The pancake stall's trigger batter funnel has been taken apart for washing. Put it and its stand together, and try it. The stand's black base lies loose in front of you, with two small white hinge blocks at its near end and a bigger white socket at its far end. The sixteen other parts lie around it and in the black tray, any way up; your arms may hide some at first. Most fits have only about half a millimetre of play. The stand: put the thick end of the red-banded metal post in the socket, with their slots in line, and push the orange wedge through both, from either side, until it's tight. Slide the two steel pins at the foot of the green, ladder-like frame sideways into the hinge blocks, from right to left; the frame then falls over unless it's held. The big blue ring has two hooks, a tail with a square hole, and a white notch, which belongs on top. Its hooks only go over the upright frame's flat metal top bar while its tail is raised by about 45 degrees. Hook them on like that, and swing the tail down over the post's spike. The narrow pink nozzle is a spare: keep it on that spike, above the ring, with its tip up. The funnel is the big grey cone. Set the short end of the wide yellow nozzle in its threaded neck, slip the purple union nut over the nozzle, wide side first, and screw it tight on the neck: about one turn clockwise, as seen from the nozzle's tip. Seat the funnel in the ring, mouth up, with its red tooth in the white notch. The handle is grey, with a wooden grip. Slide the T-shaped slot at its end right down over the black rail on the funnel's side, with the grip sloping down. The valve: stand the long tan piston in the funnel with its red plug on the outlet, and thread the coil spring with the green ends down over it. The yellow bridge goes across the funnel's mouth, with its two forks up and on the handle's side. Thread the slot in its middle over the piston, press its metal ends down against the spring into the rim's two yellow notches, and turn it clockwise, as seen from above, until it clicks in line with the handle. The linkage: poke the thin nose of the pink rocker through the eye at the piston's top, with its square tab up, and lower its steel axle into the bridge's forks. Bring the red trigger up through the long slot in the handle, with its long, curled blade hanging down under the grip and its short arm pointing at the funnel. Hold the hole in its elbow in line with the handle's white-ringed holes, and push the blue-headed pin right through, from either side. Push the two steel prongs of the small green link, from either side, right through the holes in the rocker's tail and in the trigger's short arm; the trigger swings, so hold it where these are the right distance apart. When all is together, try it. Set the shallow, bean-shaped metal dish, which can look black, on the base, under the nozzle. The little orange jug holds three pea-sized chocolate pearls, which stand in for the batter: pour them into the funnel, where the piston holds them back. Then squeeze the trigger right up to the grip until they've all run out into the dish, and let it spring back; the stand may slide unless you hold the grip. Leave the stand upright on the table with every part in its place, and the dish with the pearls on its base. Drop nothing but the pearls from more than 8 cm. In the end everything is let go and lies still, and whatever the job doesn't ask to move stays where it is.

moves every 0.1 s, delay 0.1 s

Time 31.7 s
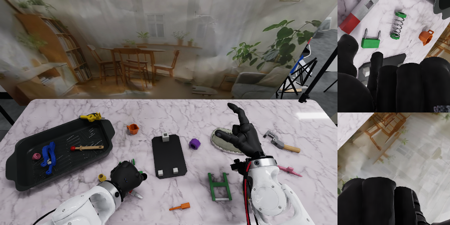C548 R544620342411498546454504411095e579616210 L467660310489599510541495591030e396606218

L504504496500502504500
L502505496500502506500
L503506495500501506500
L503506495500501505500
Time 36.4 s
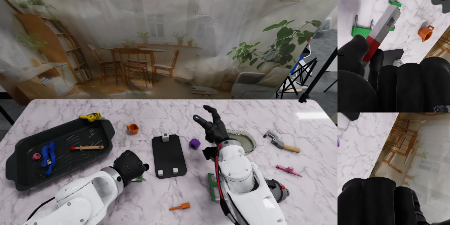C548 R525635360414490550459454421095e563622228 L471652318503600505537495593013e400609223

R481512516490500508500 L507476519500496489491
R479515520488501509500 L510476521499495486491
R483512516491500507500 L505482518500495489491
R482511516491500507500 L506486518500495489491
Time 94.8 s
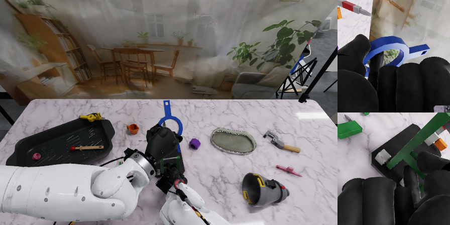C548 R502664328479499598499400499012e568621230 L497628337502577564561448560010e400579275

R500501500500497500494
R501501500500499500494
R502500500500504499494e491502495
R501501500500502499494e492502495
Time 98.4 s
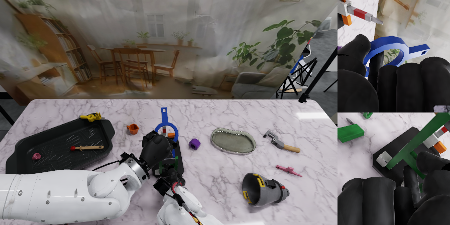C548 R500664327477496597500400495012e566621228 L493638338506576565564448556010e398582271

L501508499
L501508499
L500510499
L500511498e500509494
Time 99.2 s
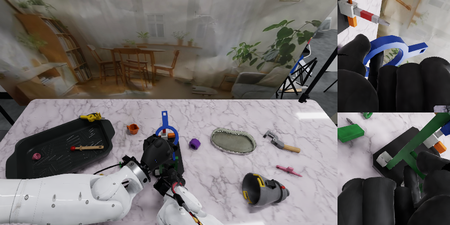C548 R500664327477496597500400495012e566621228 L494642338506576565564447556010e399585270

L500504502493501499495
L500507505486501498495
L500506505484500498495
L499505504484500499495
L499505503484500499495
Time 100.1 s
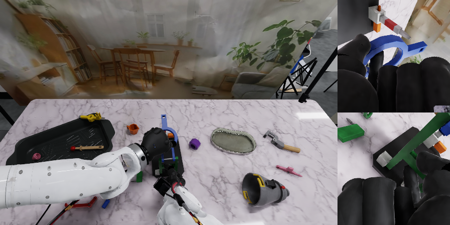C548 R500664327477496597500400495012e566621228 L493647340511595529562471572009e397581271

L501503502491500499495
L501500502
hold
hold
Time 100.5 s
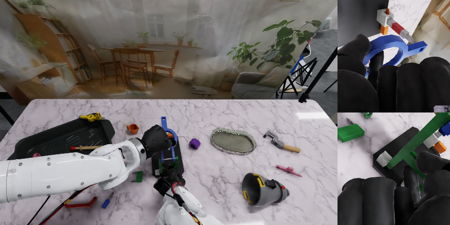C548 R500664327477496597500400495012e566621228 L493648340512597522562476574009e398580272

hold
L501502501495501500495
L501505501489501500495
L500504502492500500495
L500504501491500499495
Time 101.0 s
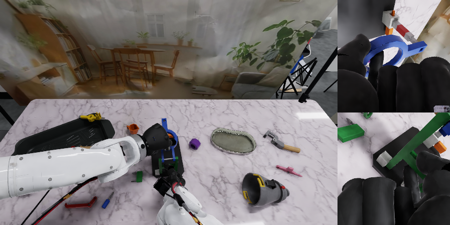C548 R500664327477496597500400495012e566621228 L494649341512599512563483576009e398580273

L500506500487500498495
L500504501491500499495
L500502501497500500495
hold
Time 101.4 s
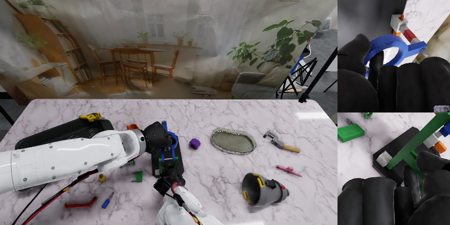C548 R500664327477496597500400495012e566621228 L494651341514599500563491577009e399580274

hold
hold
R500500500500500500514 L500501500500500500514
R500500500500500500510 L500501500500500500510
R500500500500500500506 L500501500499500500506
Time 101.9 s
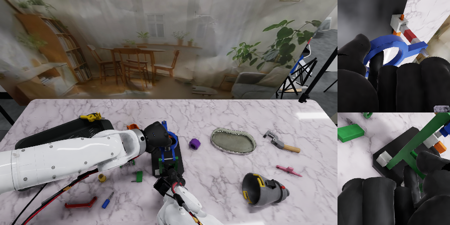C548 R500664327477496597500400496014e566621228 L494651341514599500563491578012e399580274

hold
hold
hold
R499500499500500500512 L499500501500500500512
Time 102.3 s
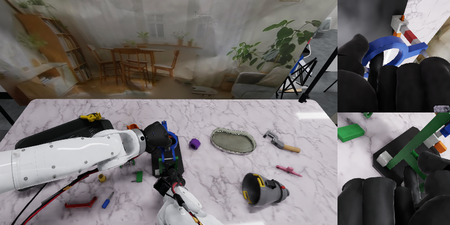C548 R500664327477496597500400496014e566622228 L494651341514599499563492578012e399580274

R497500498500500500512 L498499502500500500512
R497501497500500500507 L497498503500500500506
R497502496 L495498503
R502503488 L497489501
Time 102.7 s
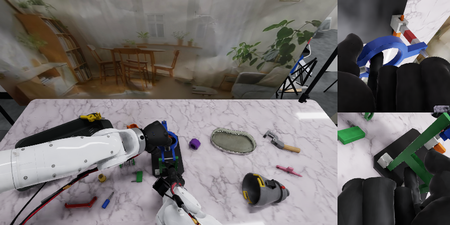C548 R500663327477495597500400495024e566621227 L493650341514599499563492577022e399579274

R507503482 L500482498
R509501482 L503479497
R505498491 L501488497
R503499493 L500491498
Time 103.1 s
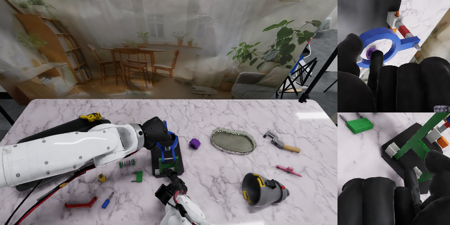C548 R502665320477496597500400496025e569621224 L493644341514599499563492577022e397577274

R505498493 L500491497
R505499492 L501490498
R503498493e501499489 L501492498
R503498494e500500490 L500493498
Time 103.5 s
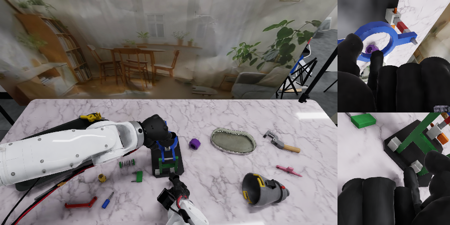C548 R504665317477496597499400496025e571620221 L493641340514599499563492578022e397575274

R504499494 L500492498
R504497495 L501492498
R503498497 L501494498
R501498500 L500498499
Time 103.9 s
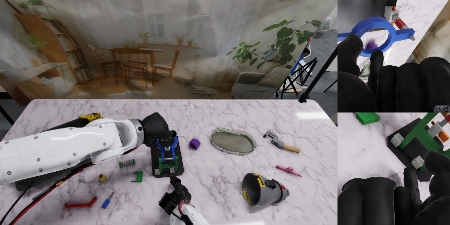C548 R505665315477496597500400496025e572620218 L494638340514599499563492577022e396575274

R501498501
R501498501
R501498502
R500497502
R501497502
R501497502
R501498502
R501498502
R501498502
R501498502
R501498502
R500498501
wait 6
R508492500502497496540 L485502500500497502514
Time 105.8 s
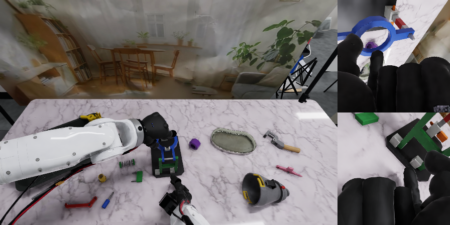C548 R505665315477496597500400496025e574619218 L493638340514599499563492578022e395574273

R517484499503493492540 L470505501501494503514
R521481498504491491530 L464507502501493504507
R512487499503495495514 L478506500500496503500
R512488498503495495507 L478506500500496502500
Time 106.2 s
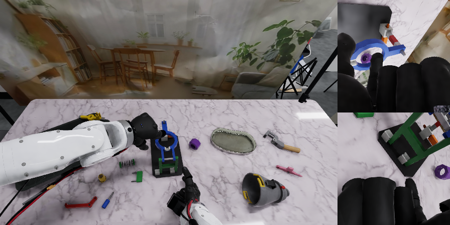C548 R512658315468494595491401490074e581616218 L482640341509600501557494582034e390573269

R516485497503493493500 L470507501500495503500
R521482497504492491500 L463509501500493504500
R513487499503495495500 L478505500500496502500
R513488498502494495500e514491494 L478506499500496502500
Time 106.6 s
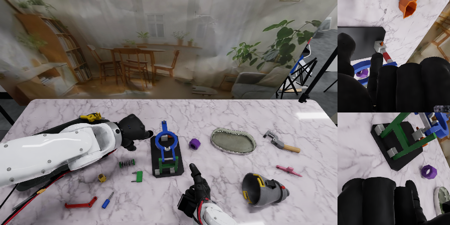C548 R518652315459492591482403484075e590612218 L470642341506600501550496586034e386571264

R516485497503492493500e520486494 L471507500501494503500
R522482498504493491500 L463508501501493504500
R514488499503495494500 L477506500500496502500
R513489499503495495500 L477506501500496502500e494503489
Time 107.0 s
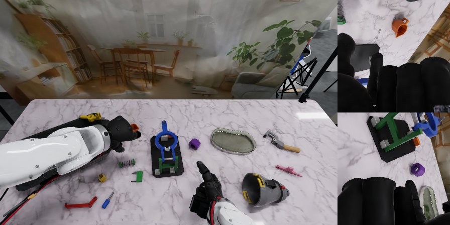C548 R524646314450493586475406478075e598606217 L459644341502600502544497590034e383570260

R517488498503493493500 L470507501500494503500e493502487
R521486498504492491500 L462508502500492504500
R513491498503494494500 L476504502500495503500
R513493498503494494500 L476505502500496502500
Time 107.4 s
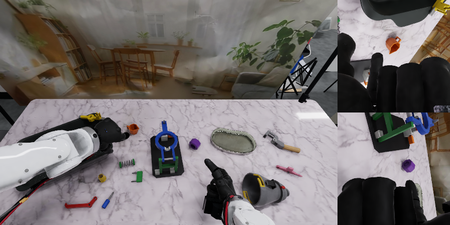C548 R531642313441494581468410470075e606598218 L447647342497600502537499593034e380569255

R516491498503493493500 L470506502501495503500
R521490498504492491500 L461508503501493504500
R513493498503495494500 L475506501500495503500
R514496498502495494500 L475506501500495503500
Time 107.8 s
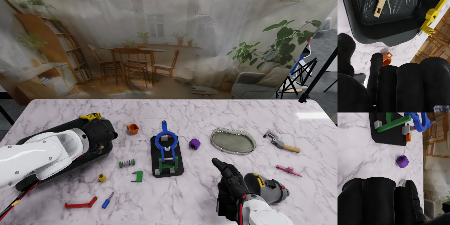C548 R537638313434496575462415463075e614588219 L436648342493600502530500595034e378568252

R517495498503493493500 L470507501500494503500
R522494499504492491500 L462509502500493504500
R513496498502495494500 L475506501500495502500
R513497498503495494500 L475506501501495502500
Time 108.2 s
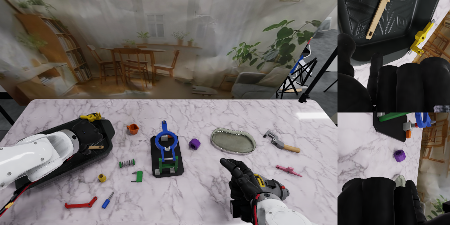C548 R544636312427500568458421456075e619577221 L424651343489599502522501598034e377567250

R517497498504493493500 L469507501501494503500
R522498498504492491500 L462509501500493504500
R515499499502495494500 L475506501500496503500
R515500498502495494500 L475506501500496503500
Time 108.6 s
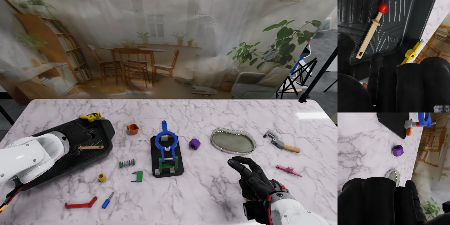C548 R550634312421503561456427447075e623566223 L413653343485599501514501599034e376567248

R519500498503493492500 L469507502501494503500
R523501498503492490500 L461508502501493504500e499504493
R515501499502495494500 L475506500500496503500e499504494
R515502499502495494500 L476505501500495502500
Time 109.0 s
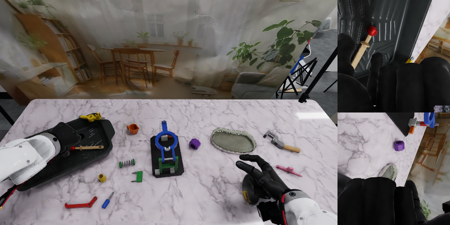C548 R556633311416509554455435439075e624555226 L401655344481598500507501600034e376567246

R519502498503493492500 L469505502500494503500
R524503498504493490500 L462507502500493504500
R516504497502496494500 L475505502501495502500
R516505497501495494500 L475505502501495502500
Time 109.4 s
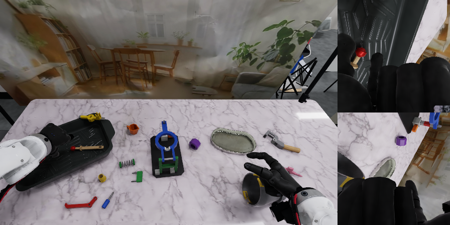C548 R563633311413514547454442432075e624548229 L390657344477597499499501600034e376568246

R519505497503493492500 L469506502500494503500
R524506498504493491500 L463507502500493504500
R516505498501496494500 L477505501501496503500
R517506498501495493500 L476506501501496502500
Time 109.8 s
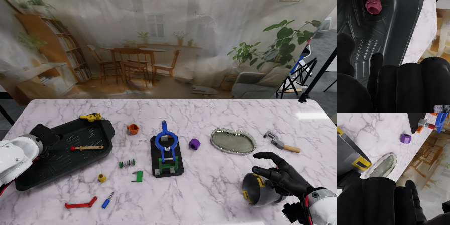C548 R569634310410521539456450426075e624543230 L378659345473596497491500600034e376568246

R519506498503493492500 L470507502500494503500
R525508498504493491500 L462508501500493504500
R517506498502496494500 L476505501500496503500
R522507498503494492500 L490503500
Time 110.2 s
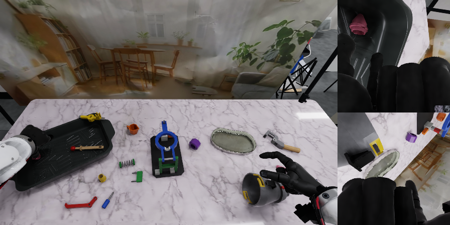C548 R576636310410528532458458419075e623541231 L367661345470595496484499599034e377570247

R528509497505489488500
R537513497506489485500
R537514497506488486500
R537516498506489486500
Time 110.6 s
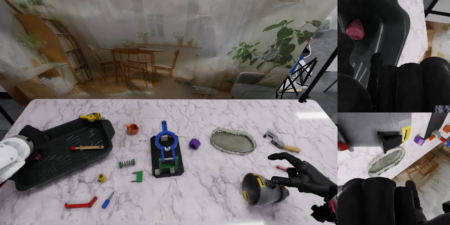C548 R587639308411542519468473409075e624542231 L367662346470595496484499599034e377570247

R538517499506489486500
R536517499506489487500
R537518499507489486500
R534517499506490487500
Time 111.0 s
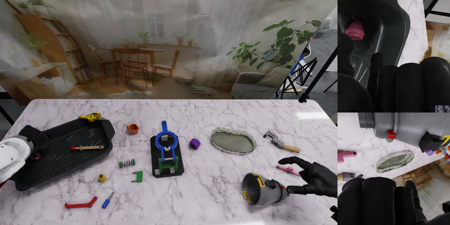C548 R600646307418558507482486403075e624549229 L367662346470595496484499599034e377570247

R530513501506493490500
R525510502505494492500
R515506502503497495500
R513503503502498496500
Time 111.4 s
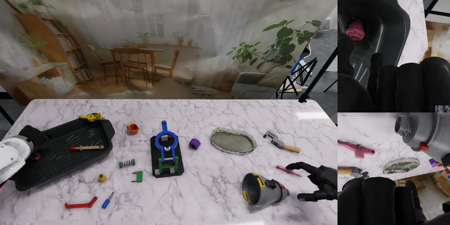C548 R608651306425566503491494401075e624556226 L367662346469595496484499599034e377570247

R511505501502497496500
R513505501503498496500
R511504501502498497500
R509503501502498497500
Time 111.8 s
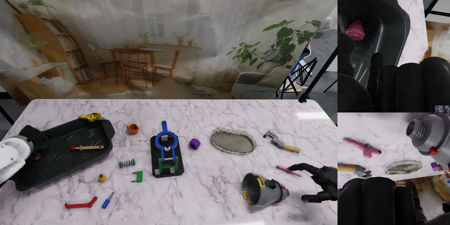C548 R612653306428570501495497400075e624560225 L367662346469595496484499599034e377570247

R508503501502498497500
R508504501502498497500
R509503501502498497500
R506501501
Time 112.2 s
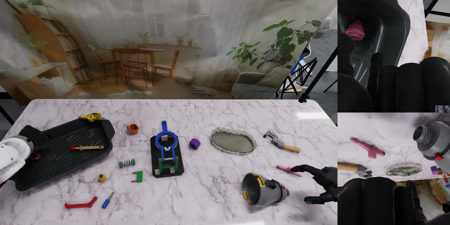C548 R614654306432573499500499400075e624562224 L367662346469595496484499599034e377570247

R504500502
hold
hold
hold
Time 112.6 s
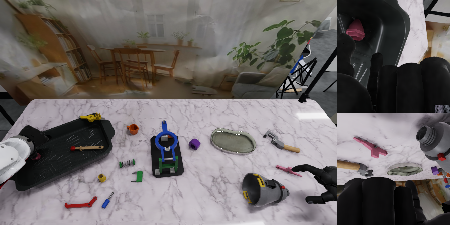C548 R615654307432573500499500400075e623565224 L367662346469595496484499599034e377571248

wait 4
R494512500 L495509499500494500500
R488523500 L490518497500488500500
R484528501 L490520496499490499500
R486527502 L490516497500494500500
R493516501 L493508499500497500500
